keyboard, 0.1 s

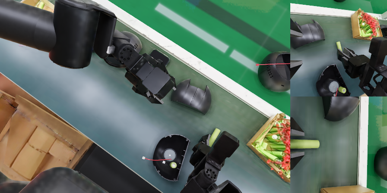R 208 807 46, 36 76 54, 83 0 -55, 28. L 52 653 169, 53 80 -27, -67 21 -71, 42. Camera 833, 0 97 23, 100 0 0

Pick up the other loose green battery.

R> a1 f2 x1
